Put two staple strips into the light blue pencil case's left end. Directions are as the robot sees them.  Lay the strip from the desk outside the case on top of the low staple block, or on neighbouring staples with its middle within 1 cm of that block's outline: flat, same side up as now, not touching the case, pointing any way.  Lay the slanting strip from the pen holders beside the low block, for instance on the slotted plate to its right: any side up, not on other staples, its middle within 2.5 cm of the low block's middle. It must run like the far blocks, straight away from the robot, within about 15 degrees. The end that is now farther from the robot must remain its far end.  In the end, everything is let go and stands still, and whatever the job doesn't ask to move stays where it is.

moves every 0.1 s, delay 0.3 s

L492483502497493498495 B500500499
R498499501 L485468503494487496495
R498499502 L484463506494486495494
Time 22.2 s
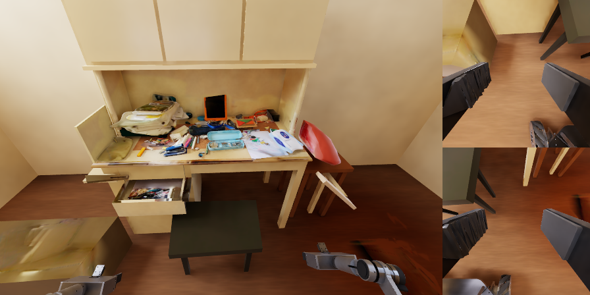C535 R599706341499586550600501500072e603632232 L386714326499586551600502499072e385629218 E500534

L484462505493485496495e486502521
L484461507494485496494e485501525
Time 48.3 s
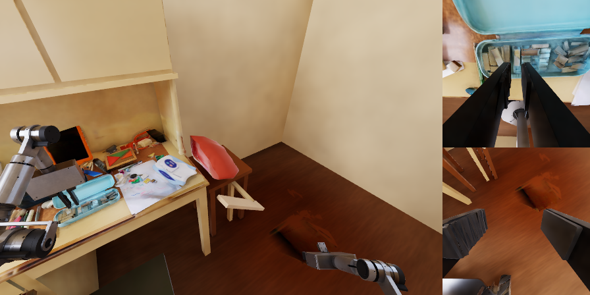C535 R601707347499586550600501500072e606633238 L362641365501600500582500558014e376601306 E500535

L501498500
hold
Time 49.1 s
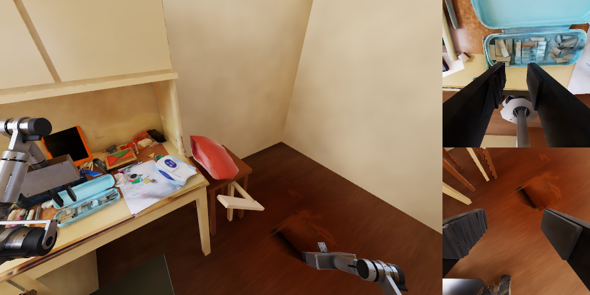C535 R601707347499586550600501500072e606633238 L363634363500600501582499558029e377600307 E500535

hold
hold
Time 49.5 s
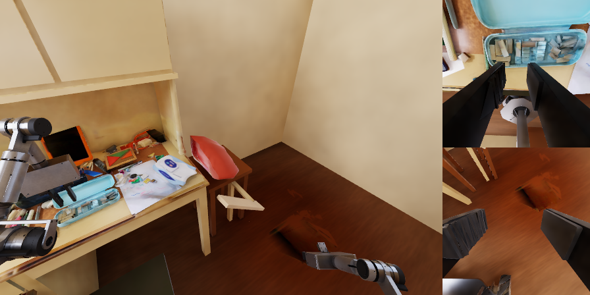C535 R601707347499586550600501500072e606633238 L363634363500600501582499558029e377601307 E500535

hold
hold
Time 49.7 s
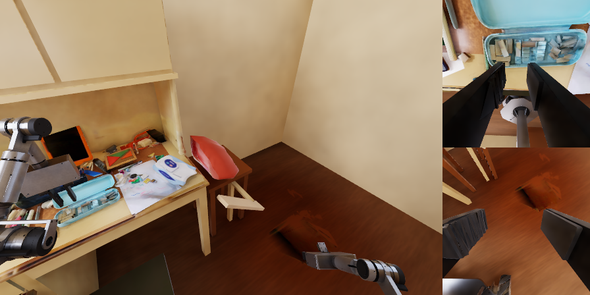C535 R601707347499586550600501500072e606633238 L363634363500600501582499558029e377601307 E500535

done
